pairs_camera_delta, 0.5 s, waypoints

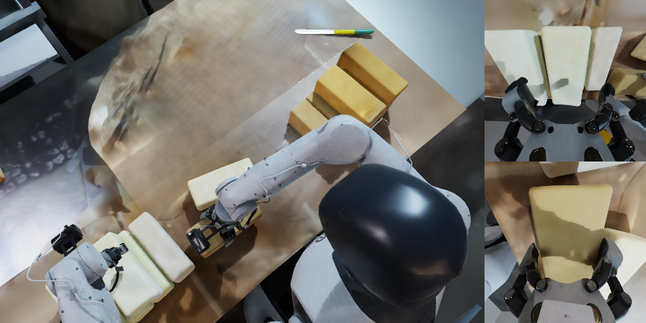R -81 219 1154, -27 51 82, -60 -76 27, 110. L -370 277 982, -13 20 97, 75 -62 23, 120. Camera 1257, 0 -33 -94

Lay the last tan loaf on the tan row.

R: position x=-1 y=-5 z=-16 rotation rx=-0.2 ry=-0.4 rz=+0.0 grip=-41 | L: position x=+0 y=+1 z=+1 rotation rx=-0.1 ry=+0.1 rz=-0.2 grip=+1
